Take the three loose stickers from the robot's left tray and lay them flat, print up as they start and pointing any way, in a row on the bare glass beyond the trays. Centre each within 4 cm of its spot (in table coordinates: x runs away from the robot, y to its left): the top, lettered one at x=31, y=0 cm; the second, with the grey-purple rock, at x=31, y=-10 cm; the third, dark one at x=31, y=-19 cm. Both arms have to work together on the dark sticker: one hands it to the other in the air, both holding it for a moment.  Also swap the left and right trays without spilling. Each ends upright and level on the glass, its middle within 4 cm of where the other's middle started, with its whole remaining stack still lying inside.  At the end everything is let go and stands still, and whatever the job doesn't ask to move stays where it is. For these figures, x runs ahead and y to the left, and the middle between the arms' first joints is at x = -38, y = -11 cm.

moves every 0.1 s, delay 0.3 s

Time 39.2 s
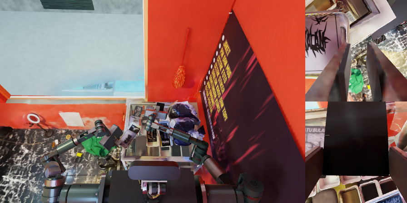C556 R516799431521577561597493476062e574748342 L445805364529595491446508416015e356757327

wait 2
R498506500e499498500
R495520501499499500500e496496501
R496533503e495494502
R501538505e494493502
R506533507e494494501
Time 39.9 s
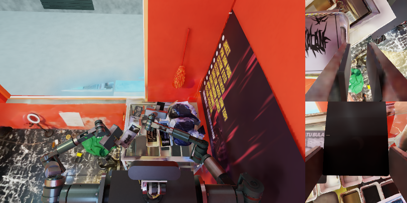C556 R516801432521576561597494475062e573746342 L445805364529595491446508416015e356757327

R506520505501501499500e496496501
R504507503e498498500
hold
hold
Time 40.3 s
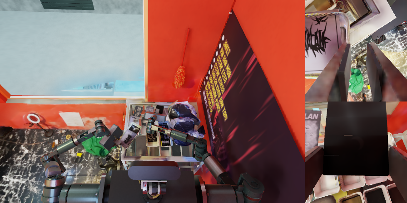C556 R516816434521577561597493475062e571744343 L445805364529595491446508416015e356757327

hold
hold
R499500500500500500514
R500500500500500500509
hold
